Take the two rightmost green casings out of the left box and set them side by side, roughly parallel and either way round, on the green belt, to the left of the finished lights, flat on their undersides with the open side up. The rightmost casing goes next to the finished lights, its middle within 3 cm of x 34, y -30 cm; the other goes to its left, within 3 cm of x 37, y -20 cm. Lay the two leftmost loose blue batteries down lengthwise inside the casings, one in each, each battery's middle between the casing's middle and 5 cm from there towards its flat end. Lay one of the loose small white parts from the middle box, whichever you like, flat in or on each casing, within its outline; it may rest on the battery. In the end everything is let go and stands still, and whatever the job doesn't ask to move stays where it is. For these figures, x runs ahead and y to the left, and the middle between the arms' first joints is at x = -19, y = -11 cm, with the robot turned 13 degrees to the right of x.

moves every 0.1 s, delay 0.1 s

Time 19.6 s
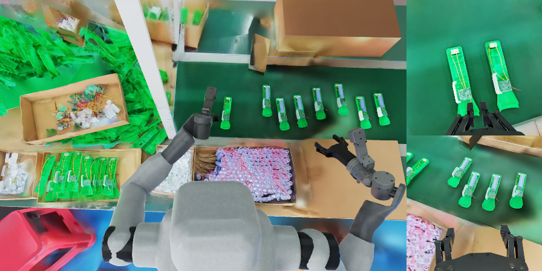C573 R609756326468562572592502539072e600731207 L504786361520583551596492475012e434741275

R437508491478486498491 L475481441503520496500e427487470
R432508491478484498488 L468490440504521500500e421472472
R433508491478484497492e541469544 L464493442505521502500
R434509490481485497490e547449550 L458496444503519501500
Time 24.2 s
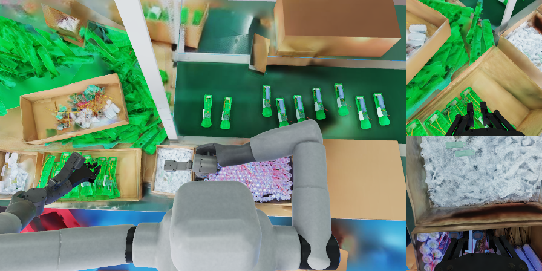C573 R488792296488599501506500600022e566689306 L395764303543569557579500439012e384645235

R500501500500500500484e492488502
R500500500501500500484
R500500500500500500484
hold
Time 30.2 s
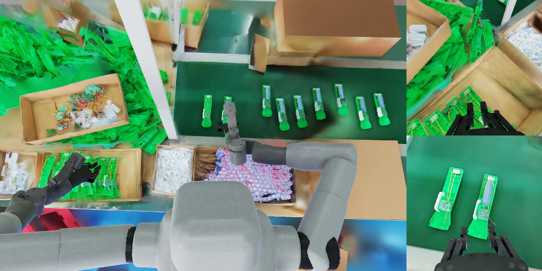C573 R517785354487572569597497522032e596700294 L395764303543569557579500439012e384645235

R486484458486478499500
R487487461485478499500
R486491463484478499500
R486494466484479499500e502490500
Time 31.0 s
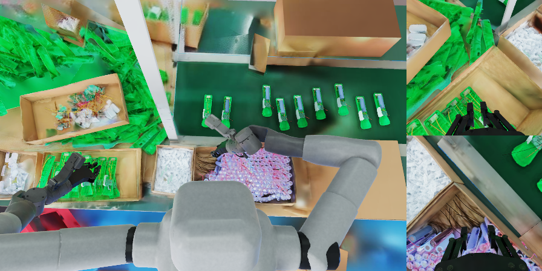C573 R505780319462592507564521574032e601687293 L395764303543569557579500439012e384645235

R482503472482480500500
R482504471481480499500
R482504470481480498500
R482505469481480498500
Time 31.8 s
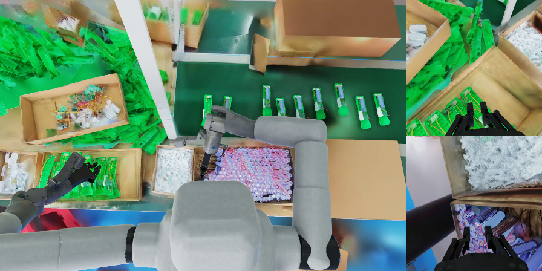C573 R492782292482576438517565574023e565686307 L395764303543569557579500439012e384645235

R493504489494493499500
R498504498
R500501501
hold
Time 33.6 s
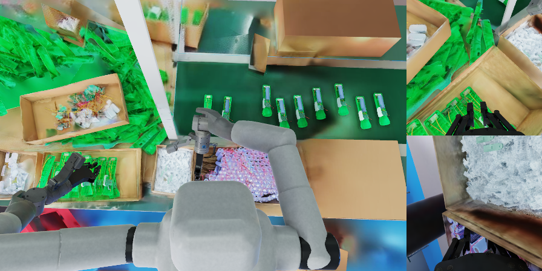C573 R488791291490570429509572569023e548696304 L395764303543569557579500439012e384645235

R503504509
R503504506
R503504503
R502503502
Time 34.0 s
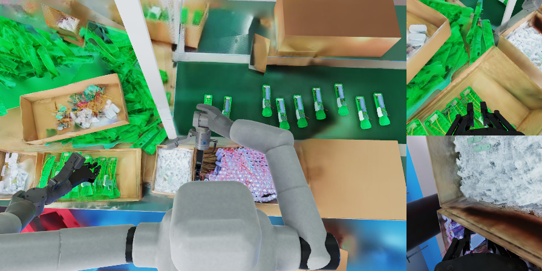C573 R488791295490570430509571570023e546697304 L395764303543569557579500439012e384645235

R501499500
R500495499e505501501
R500496499e505501501
R497497498
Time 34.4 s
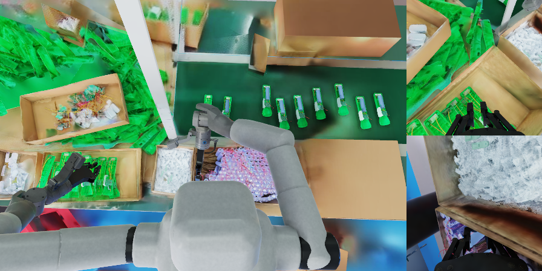C573 R489791296491571430509570571023e546697304 L395764303543569557579500439012e384645235

R499499498
hold
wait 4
R499501499505500499500
R499501498511500498500
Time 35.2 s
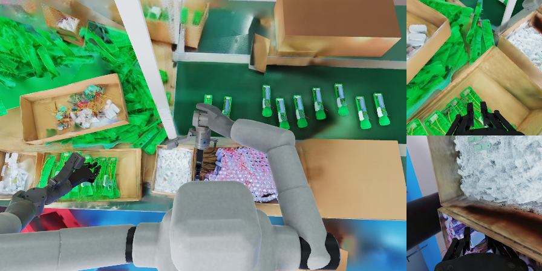C573 R488791295491572431510570571023e548696304 L395764303543569557579500439012e384645235

R499500496517500498500
R499501495521499498500
R499498494511499499500
R498496495
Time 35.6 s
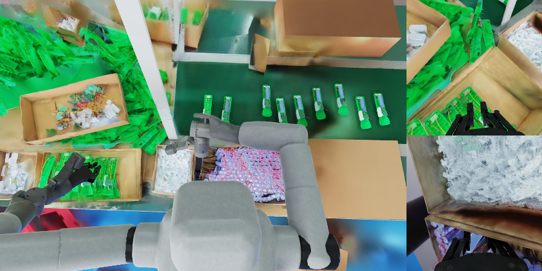C573 R488792294493586450512551585023e557694306 L395764303543569557579500439012e384645235

hold
hold
hold
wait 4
R500502498507500499500
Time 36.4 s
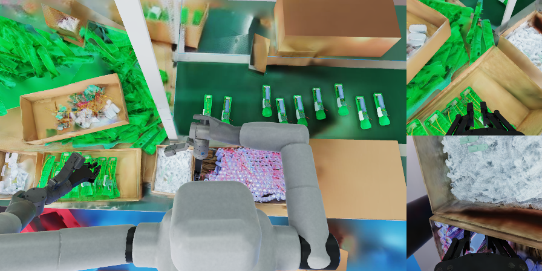C573 R488792294493586450512550586023e558694306 L395764303543569557579500439012e384645235

R500504495514500498500
R498501489509499500500
R497499490e501495501
R498499494500499501477e495487503
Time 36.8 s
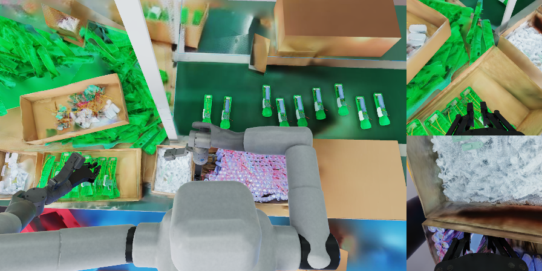C573 R489793293495593463513538592023e562697305 L395764303543569557579500439012e384645235

R498499496501499500477
R498499498500499500484
R498499498500499501484e497494501
R498500498500500501484
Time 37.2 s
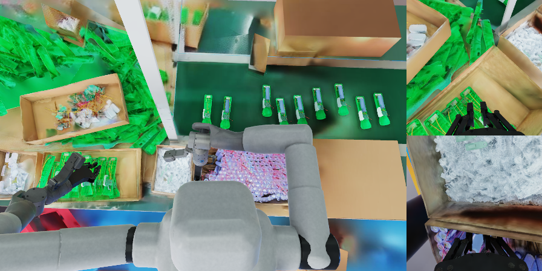C573 R488793293495593463513537592017e561694306 L395764303543569557579500439012e384645235

hold
hold
hold
R499500499500500500514
R499499499500500500507
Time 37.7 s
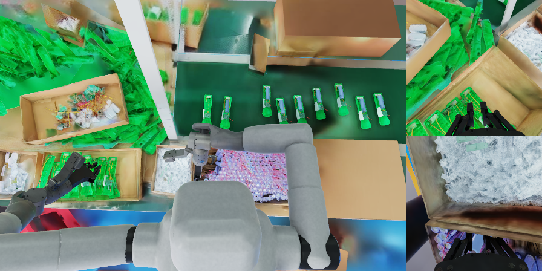C573 R488793292495593463512537592017e561693306 L395764303543569557579500439012e384645235

R497500500500497505500e499486503
R495501502502495510500e505484503
R501501504502497505476
R502500503501500501477
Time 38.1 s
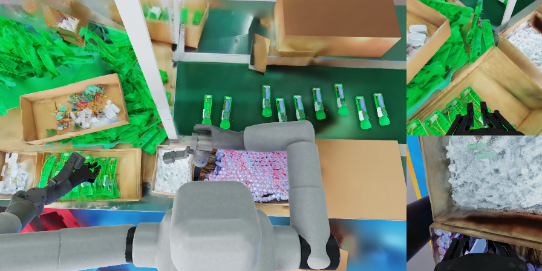C573 R486793291489592463505538592020e561690307 L395764303543569557579500439012e384645235

R502500503501500500484
R502501503501500500484
R502501503501500500484
R502501503
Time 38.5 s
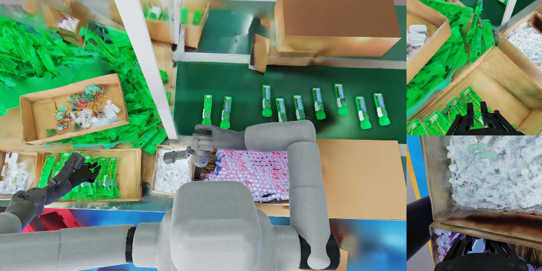C573 R486793292488592463505537593017e561690307 L395764303543569557579500439012e384645235

R502501502
R501500502
hold
hold
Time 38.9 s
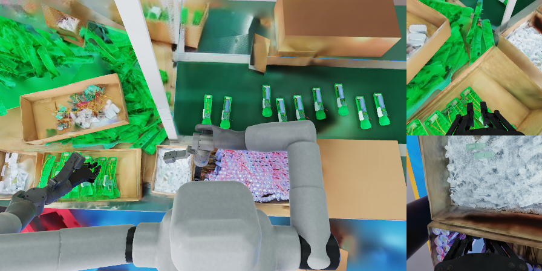C573 R486793292488592464505537593017e562689307 L395764303543569557579500439012e384645235

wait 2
R504486502
R507471504500501499490
R504455507503503499490
R502447508505505498490
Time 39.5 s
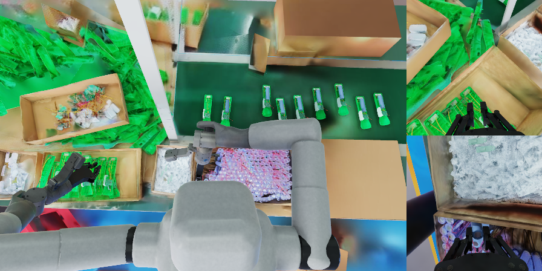C573 R489785293489593465507536593017e565685307 L395764303543569557579500439012e384645235

R504453514508511501490e525471497
R506463521512516504490e531470494
R512480527514520505490
R512491527514522506490
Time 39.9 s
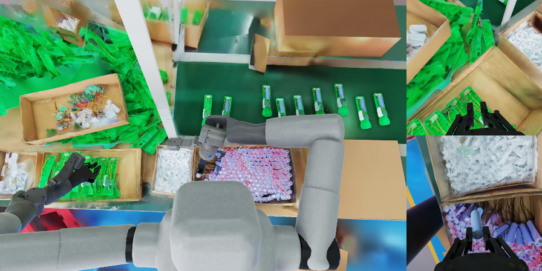C573 R490769300481596480524524594017e576675305 L395764303543569557579500439012e384645235

R514498525513523506490e531488488
R514499524514523507490e528494488
R515500525514523506490
R514500524513523506490
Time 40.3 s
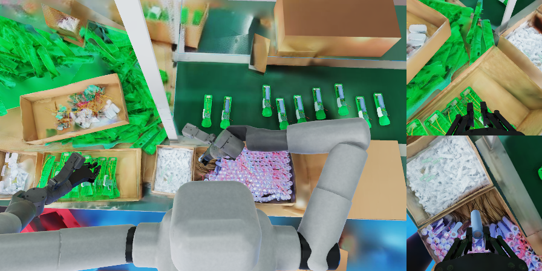C573 R495768313469595510554509584017e588672301 L395764303543569557579500439012e384645235

R512502525512522506490
R511503526512522507490e514524494
R509505531513523506490e507530497
R507506532512523506490
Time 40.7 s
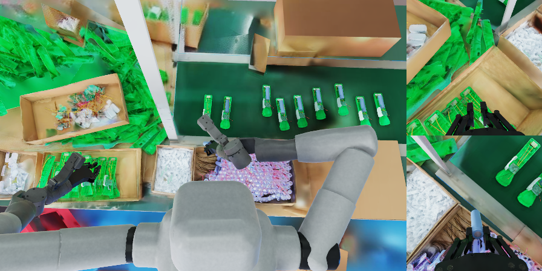C573 R500768326469586540579500562017e594678298 L395764303543569557579500439012e384645235

R503509540513523506490
R501512547514523505490
R497516553513523504490
R495518559512523504490
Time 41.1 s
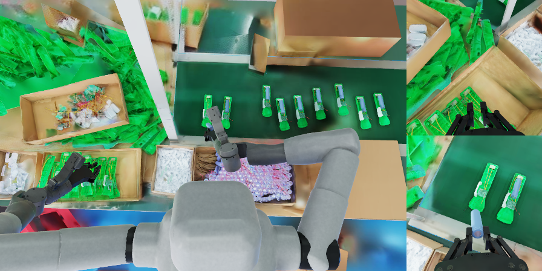C573 R502771345481573565595497531017e588689300 L395764303543569557579500439012e384645235

R494520560512522504490e459540504
R496522558512521503490e456541500
R498532547507515502490
R499537538505509501490
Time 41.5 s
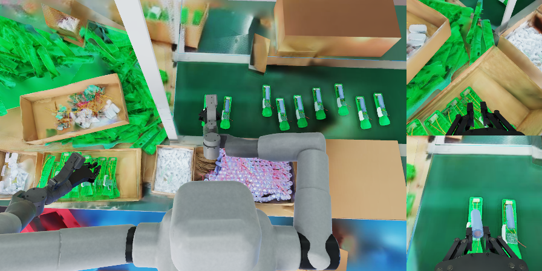C573 R500778369499560580600499502017e572703302 L395764303543569557579500439012e384645235

R502535527502505500490
R502533517
R502519508e492516492
R502508501e499510495
